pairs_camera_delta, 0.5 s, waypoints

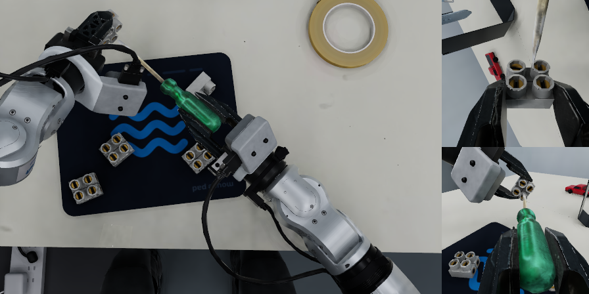R -33 -49 633, -74 -67 9, 67 -72 19, 23. L -149 -147 645, 25 -65 72, -43 59 68, 36. Camera 728, 4 -14 -99

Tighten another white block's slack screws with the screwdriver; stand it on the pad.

R: position x=+6 y=-7 z=-1 rotation rx=+21.1 ry=+18.4 rz=-2.9 grip=-23 | L: rotation rx=-0.3 ry=+0.3 rz=+0.4 grip=-36
